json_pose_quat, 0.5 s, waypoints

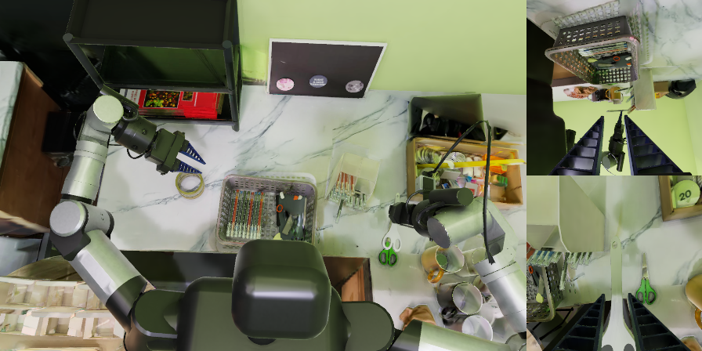R 280 -364 204, 31 11 -94, -19 -97 -17, 30. L 399 180 226, -23 -75 -62, 96 -28 -1, 27. Camera 44 11 1186, 33 -1 -94, 3 -100 2
{"right": {"position": [0.280, -0.364, 0.204], "rotation": [0.070, -0.980, 0.106, -0.153], "gripper": 0.030}, "left": {"position": [0.399, 0.180, 0.226], "rotation": [0.260, 0.719, 0.540, -0.352], "gripper": 0.027}}

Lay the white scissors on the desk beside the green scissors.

{"right": {"position": [0.292, -0.365, 0.059], "rotation": [0.101, -0.972, 0.137, -0.161], "gripper": 0.000}, "left": {"position": [0.399, 0.180, 0.227], "gripper": 0.028}}
